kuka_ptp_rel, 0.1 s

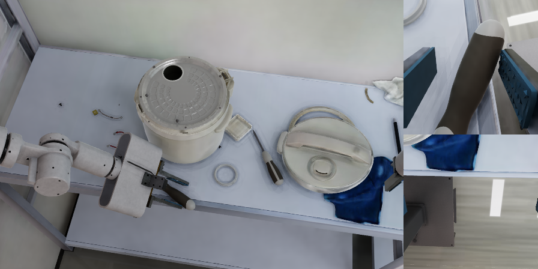R joints -48 58 79 -101 47 131 20, 417 -412 211, 3 2 -100, 3 -100 -2, 94. L joints 5 82 -145 87 77 9 35, 401 49 26, 7 -71 -71, -97 11 -21, 46. Camera 65 -57 983, 46 7 -88, 16 -99 0

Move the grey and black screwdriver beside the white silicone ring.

L: PTP_REL {A1 0.09, A2 0.05, A3 0.04, A4 0.01, A5 0.52, A6 0.00, A7 -0.50}
L: GRIP(39.1)
